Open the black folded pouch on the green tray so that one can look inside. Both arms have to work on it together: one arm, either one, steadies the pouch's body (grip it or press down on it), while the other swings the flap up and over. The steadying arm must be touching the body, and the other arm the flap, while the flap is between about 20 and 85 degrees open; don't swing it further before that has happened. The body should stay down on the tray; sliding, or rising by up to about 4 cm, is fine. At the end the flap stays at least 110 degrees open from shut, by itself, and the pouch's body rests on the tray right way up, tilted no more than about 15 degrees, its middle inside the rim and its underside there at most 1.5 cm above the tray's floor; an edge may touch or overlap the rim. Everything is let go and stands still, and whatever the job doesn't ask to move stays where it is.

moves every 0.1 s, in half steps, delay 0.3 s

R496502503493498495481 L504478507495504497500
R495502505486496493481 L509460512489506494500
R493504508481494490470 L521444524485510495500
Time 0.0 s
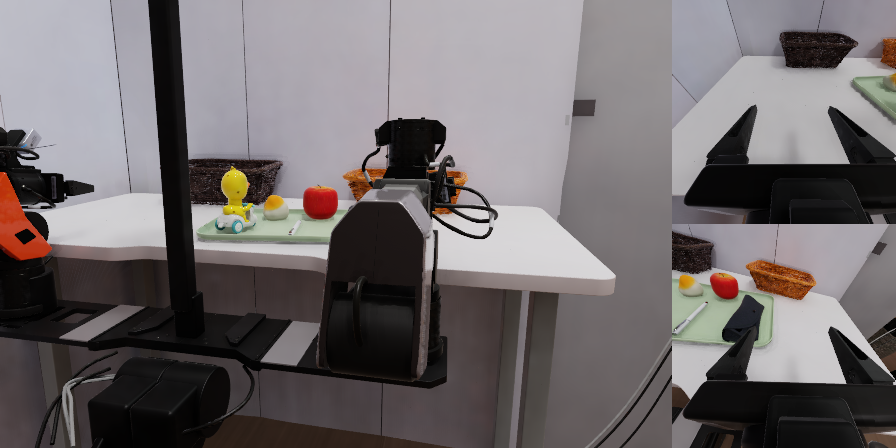C512 R529526440517506598597481485095 L370530477521512597598497479094

R491506508480492490479 L523444534483508495500
R491508508478492490489 L527448539481510496500
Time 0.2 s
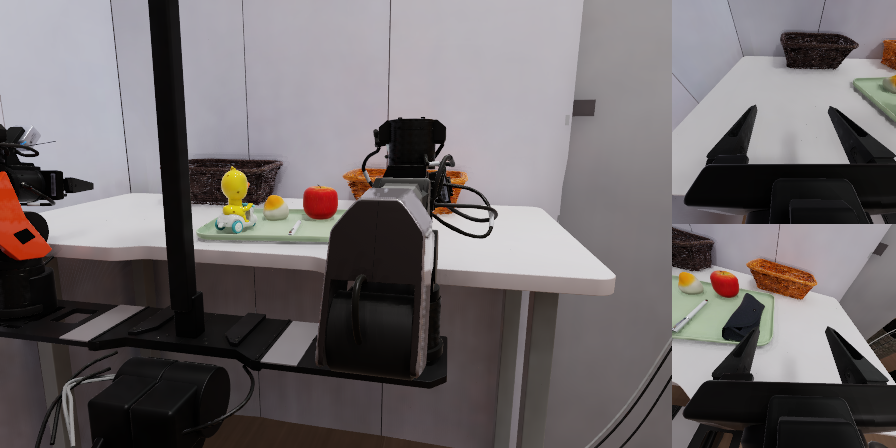C512 R529527440516509598597478486077 L370526478523514596597495477094

R491506508478492490480 L535454542483510497500
R492506510478492490481 L550458543484512499500
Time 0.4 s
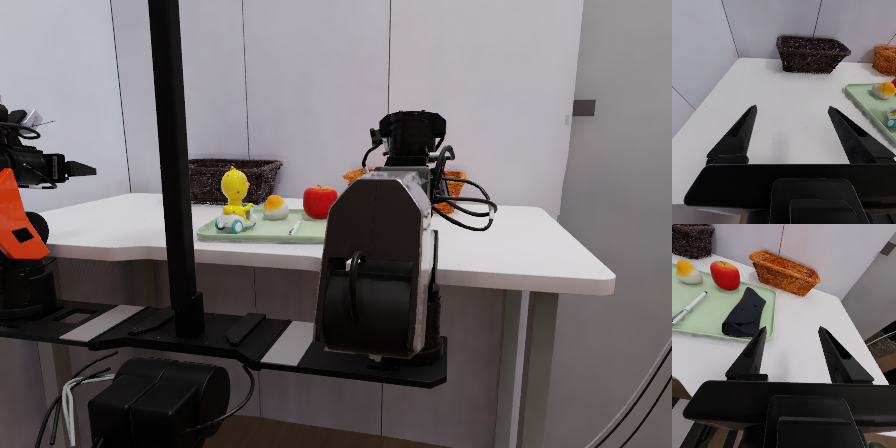C512 R528528440514515598596473491058 L372520480525517595597492476094

R494506509478490490489 L544462546484506501500
R497504507485496497500 L536478527488508502500
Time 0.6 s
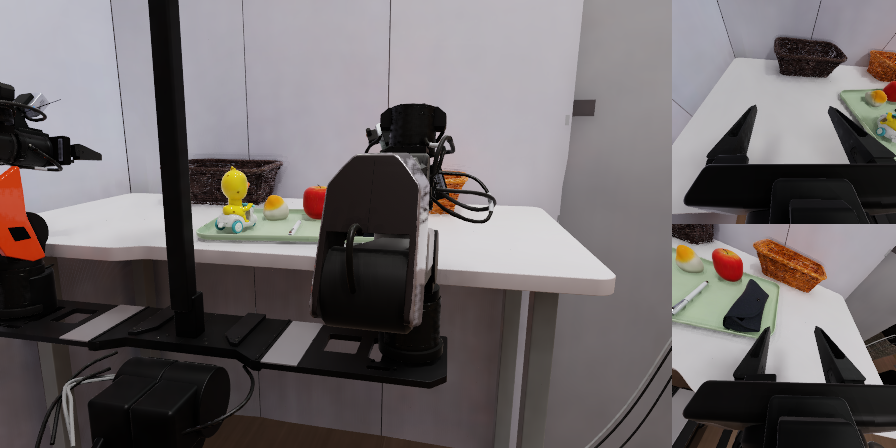C512 R527528441511521597595468496049 L375514484530521593595490472094

R493504506485492497480 L540486524490506502500
R495506507482492494481 L547480531490506500500
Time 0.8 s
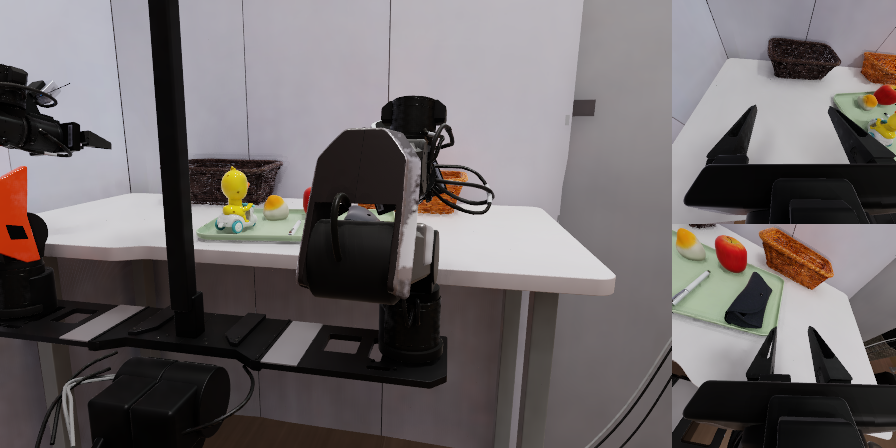C512 R526529442510528596593464501039 L379509488531525592595488471094

R492506510480486492489 L565474537488512502500
R495506507487494497500 L539486529492504502500
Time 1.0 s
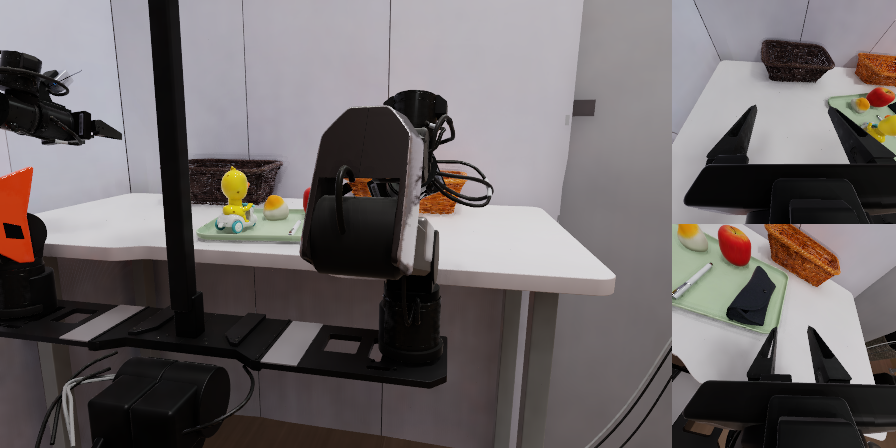C512 R526529442508532594593464504030 L381508491531527591595487472094

R493506506487492497480 L544494524493504504500
R497506507482492494481 L556490525492504502500
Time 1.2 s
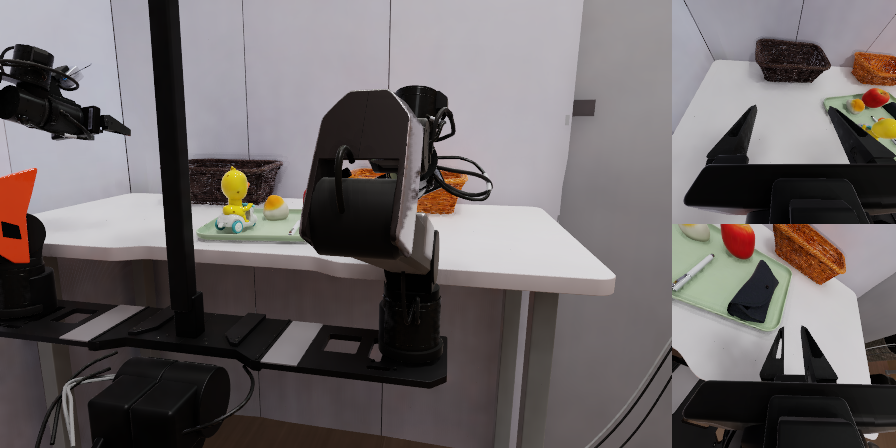C512 R525530443505538593591461511020 L387504494535529589594487468094

R492504510478486494493 L574486530491508504500
R495504507485492499500 L549494520493506504500
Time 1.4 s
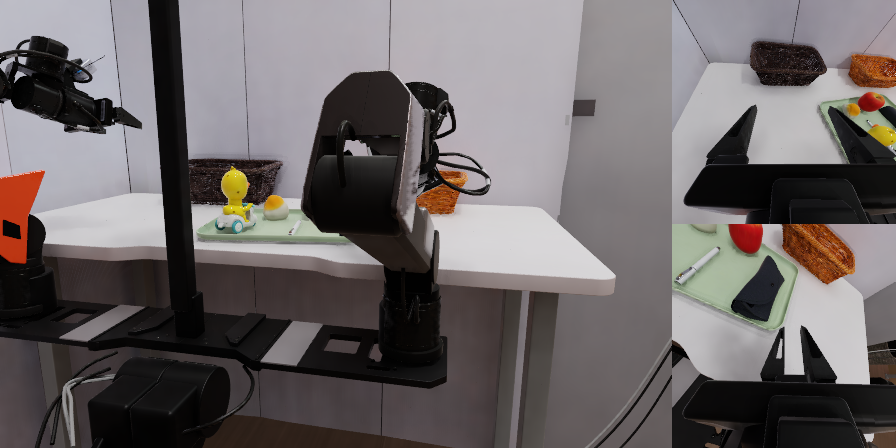C512 R524531443504541591591460514008 L390503496535531588594487468094

R495504507487490499500 L548498516495504503500
R491506508483486497500 L561496516495504503500
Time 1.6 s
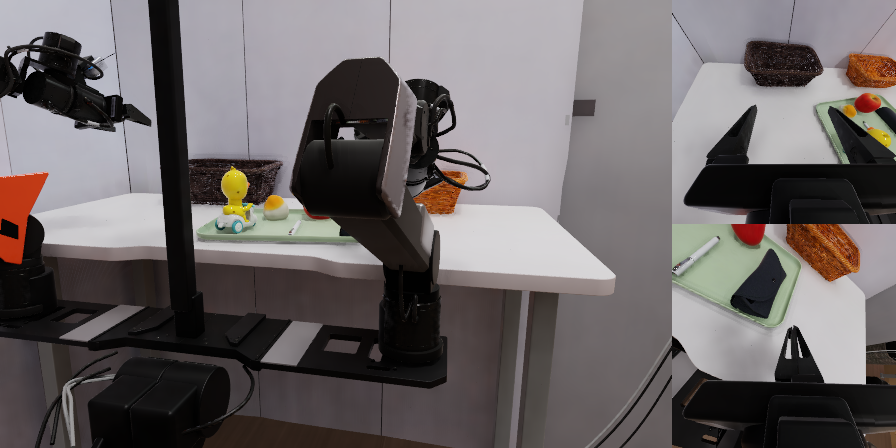C512 R524531444501547588588458521000 L396500499537533587593486466094

R490506510481484496500 L578496520493508504500
R496504509487490499500 L552504516495504503500
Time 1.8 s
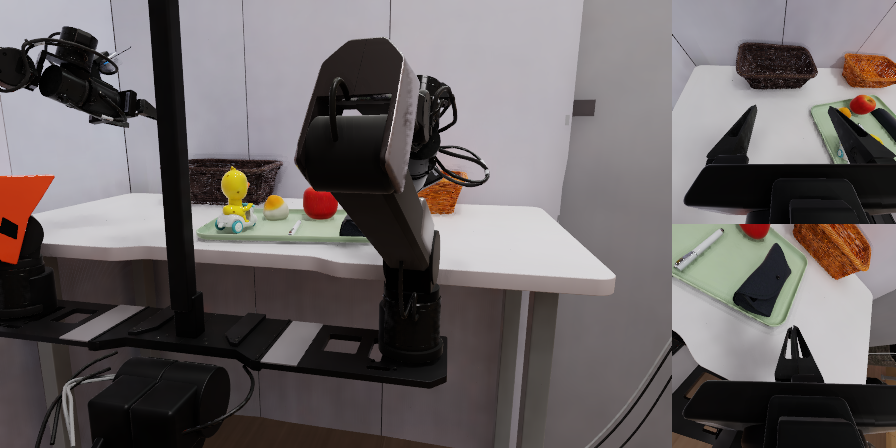C512 R523532444499550586587458525000 L400500500537534586593486465094

R495504507487488499500 L551508512495504503500
R496504509484486499500 L563504507495504503500
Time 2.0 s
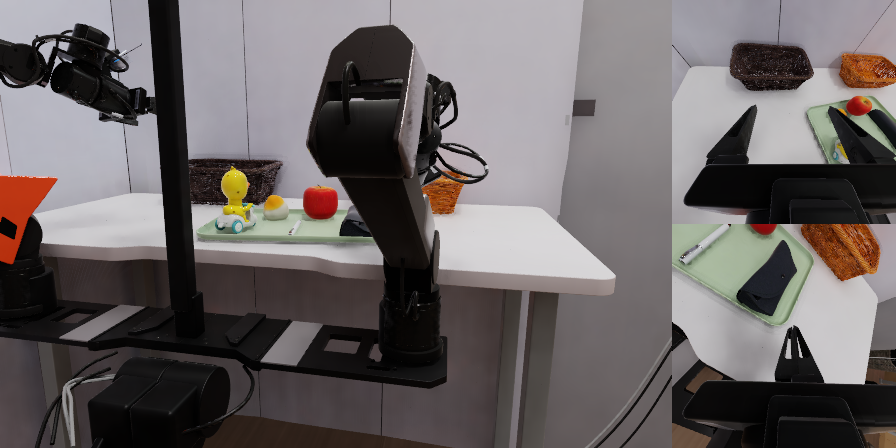C512 R522532445495556583585459533000 L407498502540535585592486463094

R499504513480486500500 L578502510495506505500
R498504509486492503500 L553508507497504505500
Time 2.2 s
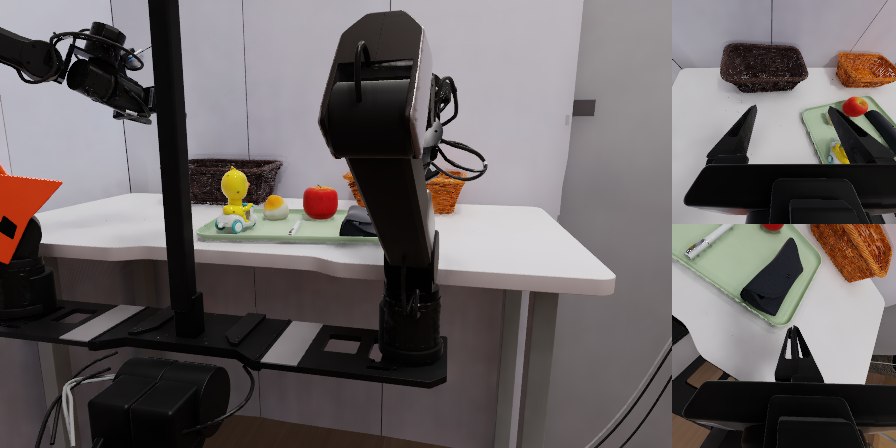C512 R521533445492558581582458539000 L411498503540537584592487462094

R496504509488490502500 L552514503495504505500
R494504509486484503500 L566510501496504503500
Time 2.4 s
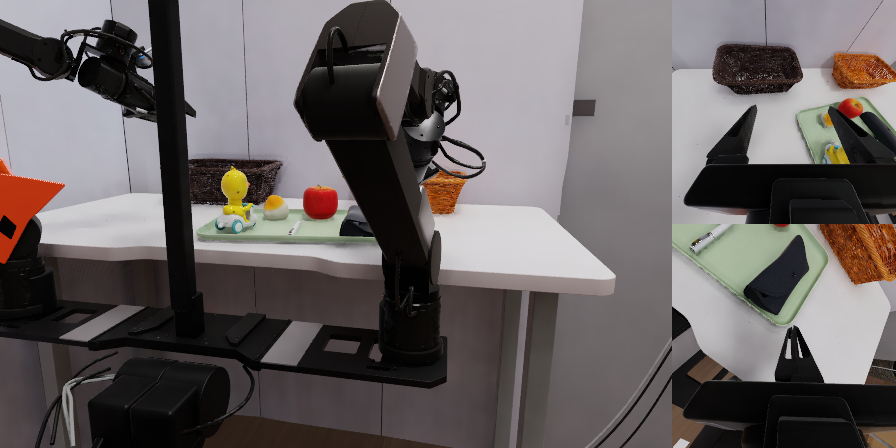C512 R521533446488563576580460545000 L418497504541537583591486461094

R495504513482482504500 L582512501497506505500
R500504510488492502500 L553516501495504505500
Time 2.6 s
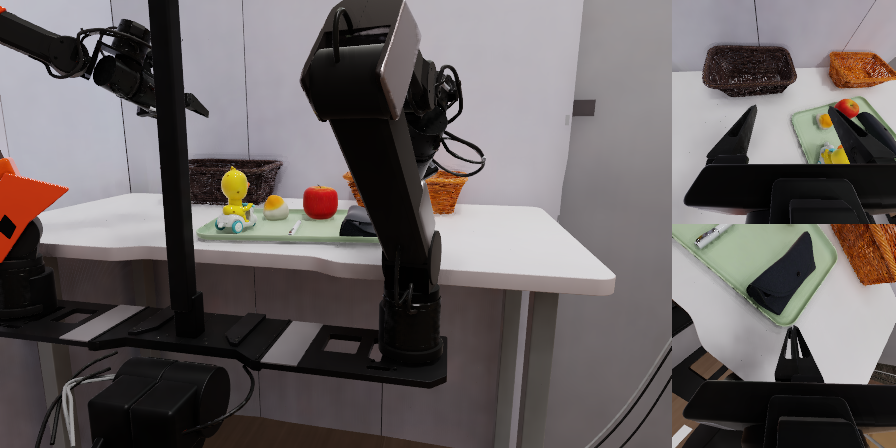C512 R520533447486566574578462549000 L422498504541539583591487460094

R499504513489490504500 L553518497497504505500
R495502513489482504500 L564514493498504502500
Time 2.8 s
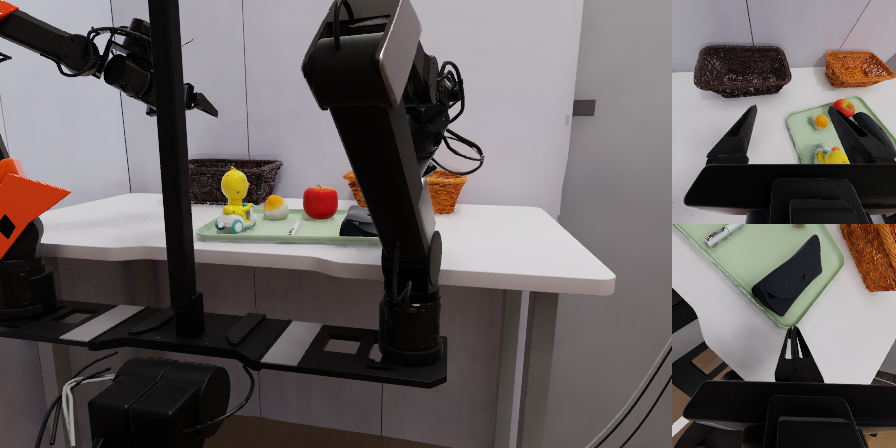C512 R520534448481570569575465556000 L430498504543539582590488459094

R495504517485480507500 L580518489497506505500
R499504513489490506500 L552518495497504505500
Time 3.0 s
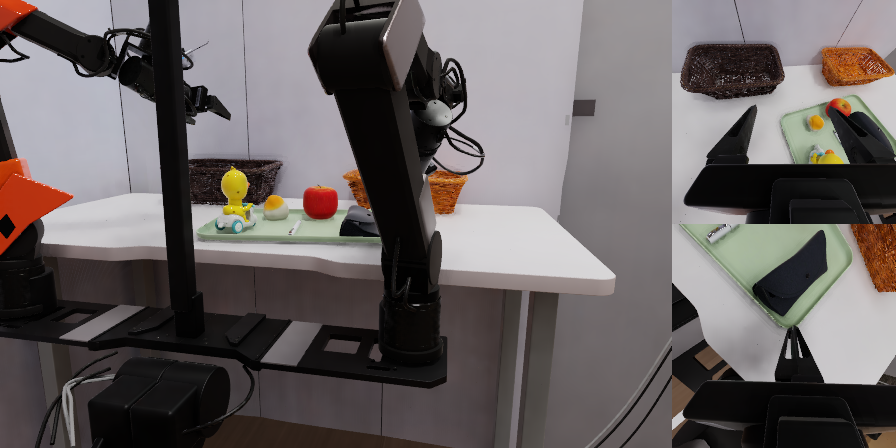C512 R520534448478572566573467560000 L434498504543540581590489458094

R501504512489490508500 L549520492497504505500
R497502515489484508500 L561522487496504503500
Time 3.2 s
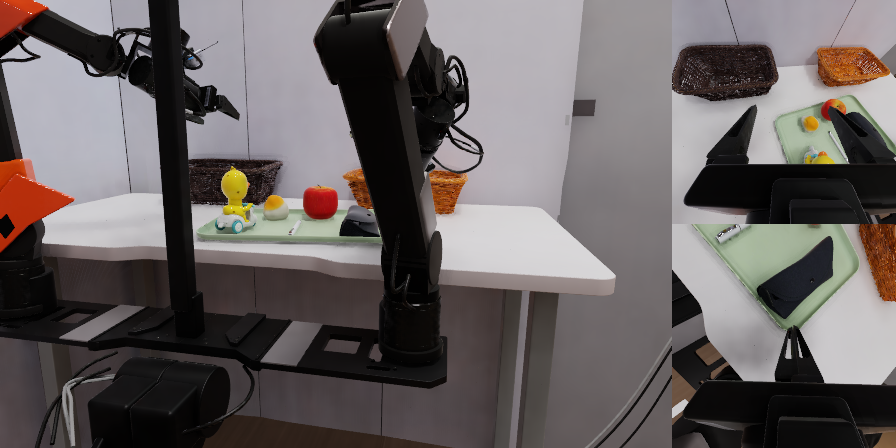C512 R519534450472574561568470567000 L441499503544540580589489456094

R500504520486482511500 L576526482497506505500
R501504514491488508500 L551524489497504505500
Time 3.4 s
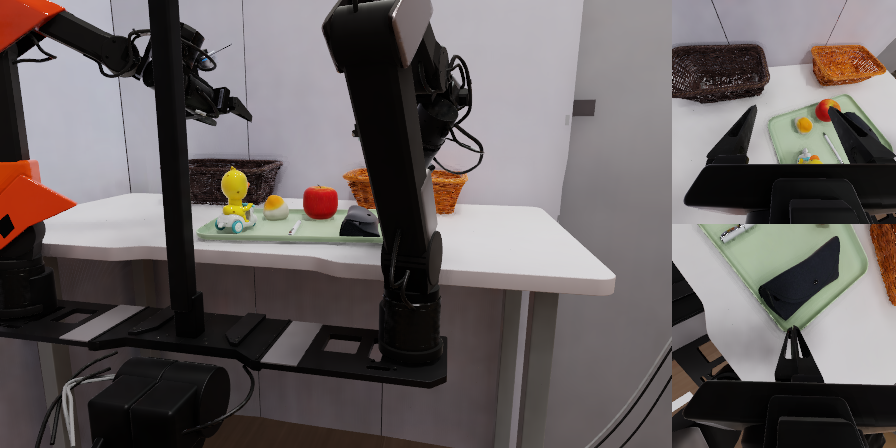C512 R518535450468575558566473570000 L445500503544541580589490456094

R503504516492490510500 L548526486499504504500
R500502518492484512500 L557524482499504504500
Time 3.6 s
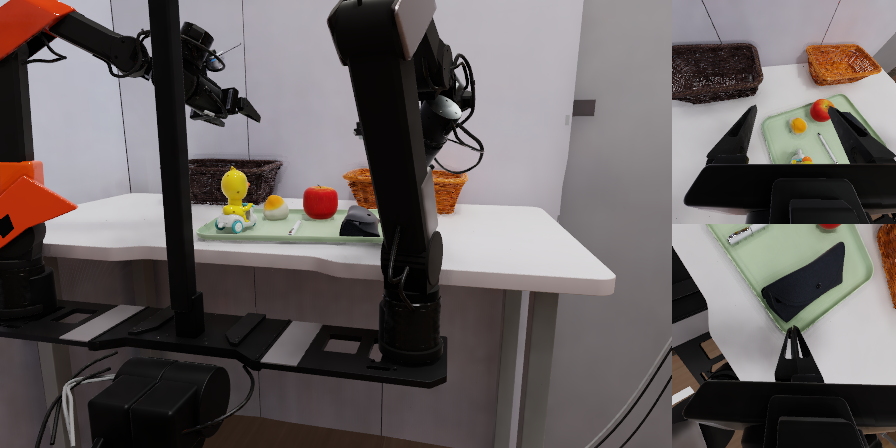C512 R518535452463576553561478576000 L452501501546542579588489454094

R503504524491484514500 L572530475499506504500
R503504516492492512500 L548526484499504504500
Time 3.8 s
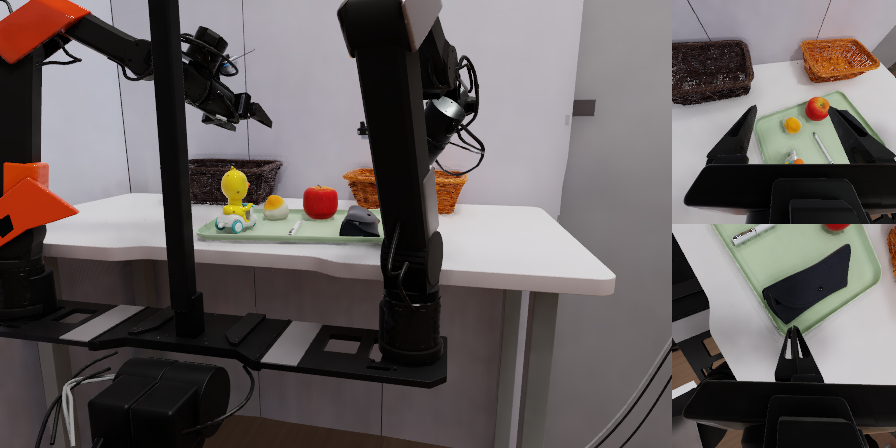C512 R518535453459576550559481578000 L456503500546542578588491453094

R506504517495492513500 L545530482497504505500
R506502521497486515500 L554528476498504502500
